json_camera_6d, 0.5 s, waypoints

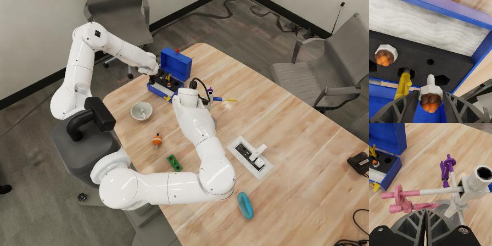R 44 -109 1065, 14 -15 98, 98 18 -12, 0. L -148 -299 1377, 15 3 99, -96 -25 16, 26. Camera 1146, 0 -51 -86
{"right": {"position": [0.044, -0.109, 1.065], "rotation": [0.158, -0.972, -0.171, 0.977, 0.179, -0.117], "gripper": 0.000}, "left": {"position": [-0.148, -0.299, 1.377], "rotation": [-0.250, 0.968, 0.011, -0.956, -0.249, 0.157], "gripper": 0.026}}

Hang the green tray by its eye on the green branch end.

{"right": {"position": [0.027, -0.075, 1.067], "rotation": [0.047, -0.974, -0.220, 0.996, 0.062, -0.061], "gripper": 0.000}, "left": {"position": [-0.148, -0.299, 1.377], "rotation": [-0.250, 0.968, 0.009, -0.956, -0.248, 0.157], "gripper": 0.019}}
